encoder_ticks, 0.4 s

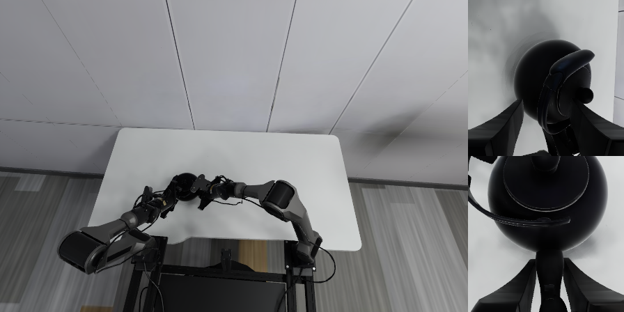R joints 60 119 -67 17 10 -23, 237 113 50, 22 50 -84, 91 -41 -1, 29. L joints -23 65 -7 -1 -4 -88, 212 218 98, 60 -25 -76, 70 -30 64, 51. Camera -158 -24 1092, 50 0 -87, 3 -100 2
2726,3405,1288,2238,2157,1786,29,1790,2786,1972,2031,1998,1045,51

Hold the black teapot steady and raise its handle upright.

2728,3398,1285,2210,2167,1816,9,1780,2841,1969,2005,1930,1067,40
